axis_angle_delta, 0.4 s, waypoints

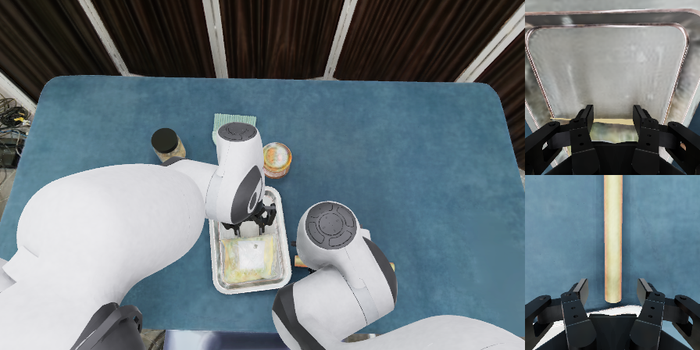R 335 -120 79, 0 -9 -100, -100 1 0, 56. L 402 36 23, -34 -6 -94, 16 -99 1, 46. Camera 230 -2 849, 36 2 -93, 7 -100 1

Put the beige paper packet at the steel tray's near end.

right position: 0.0 0.0 0.0; rotation: -0.46 -0.75 -0.47 0.1; gripper: 5.6
left position: 0.2 0.4 1.7; rotation: 0.64 -0.30 0.71 1.5; gripper: 4.6
